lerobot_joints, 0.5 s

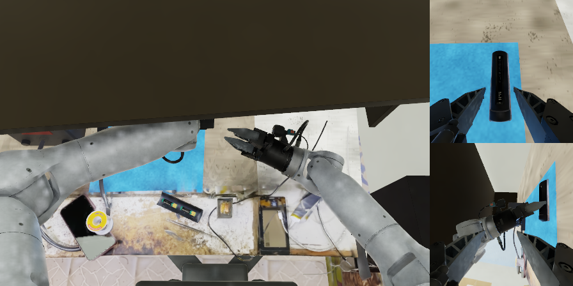R joints 101 53 -133 -74 103 38 45, 400 -34 133, 36 93 11, 7 10 -99, 57. L joints 35 -60 -3 -86 -113 19 61, 484 77 22, 47 1 -89, -1 -100 -2, 52. Camera 93 2 837, 38 0 -93, 0 -100 0
{"right_j1.pos": 101.4, "right_j2.pos": 53.1, "right_j3.pos": -132.7, "right_j4.pos": -73.8, "right_j5.pos": 102.9, "right_j6.pos": 38.3, "right_j7.pos": 44.8, "right_grip.pos": 68, "left_j1.pos": 35.5, "left_j2.pos": -59.7, "left_j3.pos": -3.4, "left_j4.pos": -86.4, "left_j5.pos": -112.7, "left_j6.pos": 18.6, "left_j7.pos": 60.7, "left_grip.pos": 63}

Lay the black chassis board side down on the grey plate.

{"right_j1.pos": 101.4, "right_j2.pos": 53.1, "right_j3.pos": -132.7, "right_j4.pos": -73.8, "right_j5.pos": 102.9, "right_j6.pos": 38.3, "right_j7.pos": 44.8, "right_grip.pos": 70, "left_j1.pos": 34.4, "left_j2.pos": -58.6, "left_j3.pos": -4.1, "left_j4.pos": -89.3, "left_j5.pos": -114.3, "left_j6.pos": 19.2, "left_j7.pos": 62.9, "left_grip.pos": 68}
